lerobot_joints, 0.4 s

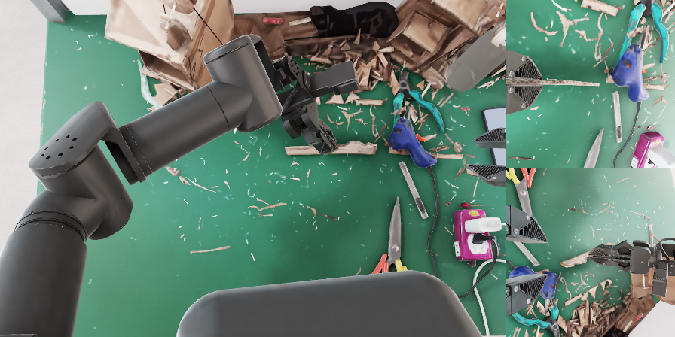R joints -29 -113 64 -121 -52 -8 38, 309 -333 220, 22 61 -76, 94 -34 0, 39. L joints -54 9 -76 -73 25 49 -51, 370 -130 33, -28 -55 -79, -94 0 33, 7. Camera 155 32 870, 20 0 -98, -1 -100 0
{"right_j1.pos": -29.1, "right_j2.pos": -113.2, "right_j3.pos": 64.5, "right_j4.pos": -121.1, "right_j5.pos": -52.0, "right_j6.pos": -7.8, "right_j7.pos": 38.2, "right_grip.pos": 36, "left_j1.pos": -53.5, "left_j2.pos": 9.3, "left_j3.pos": -76.0, "left_j4.pos": -72.7, "left_j5.pos": 24.6, "left_j6.pos": 49.3, "left_j7.pos": -51.2, "left_grip.pos": 6}

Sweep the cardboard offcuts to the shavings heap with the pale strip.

{"right_j1.pos": -29.1, "right_j2.pos": -113.2, "right_j3.pos": 64.5, "right_j4.pos": -121.1, "right_j5.pos": -52.0, "right_j6.pos": -7.8, "right_j7.pos": 38.2, "right_grip.pos": 37, "left_j1.pos": -53.0, "left_j2.pos": 9.1, "left_j3.pos": -75.9, "left_j4.pos": -72.6, "left_j5.pos": 25.5, "left_j6.pos": 50.2, "left_j7.pos": -51.9, "left_grip.pos": 5}
